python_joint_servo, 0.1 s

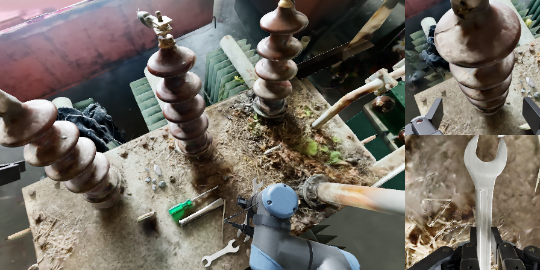R joints 72 -106 149 -133 -90 -177, 301 -235 48, 0 -1 -100, 37 93 -1, 18. L joints 73 -126 111 -102 -80 -16, 374 345 433, 49 2 -87, 1 -100 -2, 87. Camera 250 -44 857, 39 -3 -92, -4 -100 2
right.servo_j([1.258, -1.845, 2.592, -2.318, -1.573, -3.088])
right.gripper.move(0.018)
left.servo_j([1.275, -2.201, 1.934, -1.788, -1.402, -0.274])
left.gripper.move(0.087)

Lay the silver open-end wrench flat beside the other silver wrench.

right.servo_j([1.263, -1.843, 2.591, -2.321, -1.572, -3.078])
right.gripper.move(0.000)
